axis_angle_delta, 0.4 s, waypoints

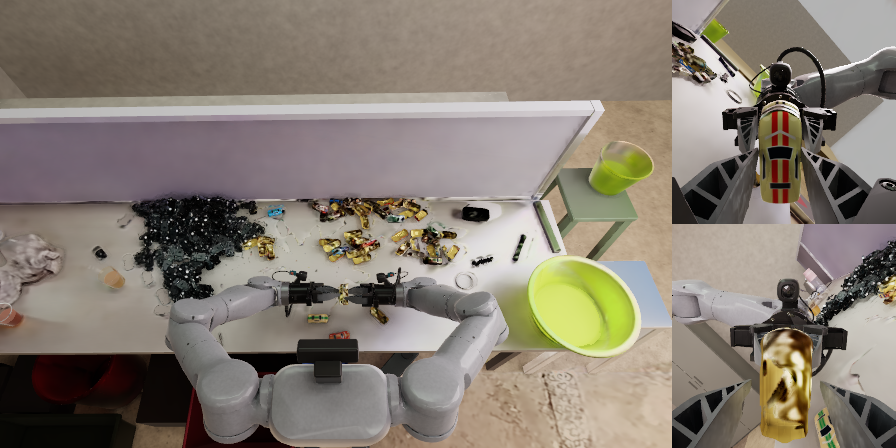R 358 -44 122, 0 100 1, 71 1 -70, 45. L 359 -14 123, 0 -100 -1, -71 0 71, 28. Camera -112 -24 1333, 52 1 -85, 0 -100 -1

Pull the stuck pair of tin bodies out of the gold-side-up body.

right position: 0.0 0.0 0.0; rotation: -0.81 -0.07 -0.58 0.1; gripper: 4.1
left position: 0.0 -0.1 0.1; rotation: -0.73 -0.67 0.16 0.2; gripper: 0.0
